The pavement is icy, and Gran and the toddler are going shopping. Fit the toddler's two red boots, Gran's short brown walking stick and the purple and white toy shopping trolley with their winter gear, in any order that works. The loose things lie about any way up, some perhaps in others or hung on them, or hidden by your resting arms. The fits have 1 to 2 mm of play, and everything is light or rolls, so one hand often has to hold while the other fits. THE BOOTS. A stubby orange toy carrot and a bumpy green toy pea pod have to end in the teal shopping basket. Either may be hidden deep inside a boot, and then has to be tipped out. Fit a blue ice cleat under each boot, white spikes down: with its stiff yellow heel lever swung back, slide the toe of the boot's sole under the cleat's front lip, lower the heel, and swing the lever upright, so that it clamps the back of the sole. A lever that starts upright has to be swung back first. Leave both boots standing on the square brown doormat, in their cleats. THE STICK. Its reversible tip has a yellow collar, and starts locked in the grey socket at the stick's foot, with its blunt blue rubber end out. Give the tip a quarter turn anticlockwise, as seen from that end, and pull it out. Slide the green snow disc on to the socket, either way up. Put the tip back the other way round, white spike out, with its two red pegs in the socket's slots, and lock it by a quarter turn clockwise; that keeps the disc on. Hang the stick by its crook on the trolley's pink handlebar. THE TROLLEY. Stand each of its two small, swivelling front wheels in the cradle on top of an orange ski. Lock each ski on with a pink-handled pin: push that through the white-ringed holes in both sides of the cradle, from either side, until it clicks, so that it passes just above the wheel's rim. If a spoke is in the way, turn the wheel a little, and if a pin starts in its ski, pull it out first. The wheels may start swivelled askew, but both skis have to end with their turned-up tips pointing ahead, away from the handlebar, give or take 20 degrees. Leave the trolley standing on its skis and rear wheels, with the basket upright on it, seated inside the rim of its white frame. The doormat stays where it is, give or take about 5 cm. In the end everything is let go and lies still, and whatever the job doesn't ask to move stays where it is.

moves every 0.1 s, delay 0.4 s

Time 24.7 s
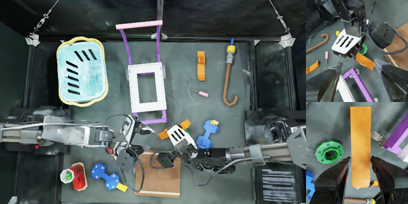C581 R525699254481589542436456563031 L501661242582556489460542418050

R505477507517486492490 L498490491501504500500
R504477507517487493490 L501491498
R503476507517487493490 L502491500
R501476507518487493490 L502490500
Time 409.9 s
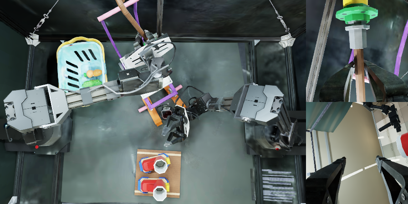C581 R511673242432456441518568429049 L492652336478547586412528462011

L476513500502491510490
L481513493502493507490
L484512492502495506490
L487508494502496504490
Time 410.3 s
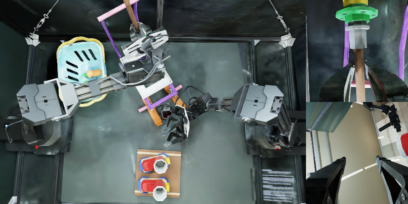C581 R511673242432456441518568429049 L484655344460538584411508454011

L490506499501498503490
L492504503
L492502506
L492502506
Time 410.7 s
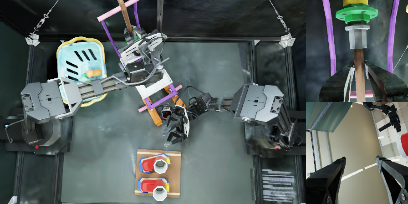C581 R511673242432456441518568429049 L479660342452535581414503448011

L490502508
L490502508
L491502507
L491501506
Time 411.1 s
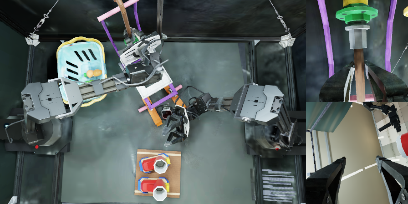C581 R511673242432456441518568429049 L478662342453535581414502449011

L492499505
L494498503
L494497502
L494497502
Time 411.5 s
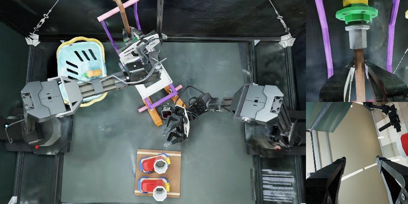C581 R511673242432456441518568429049 L477664344453535581414502449011

L494497502
L495497502
L497497501
L498497501
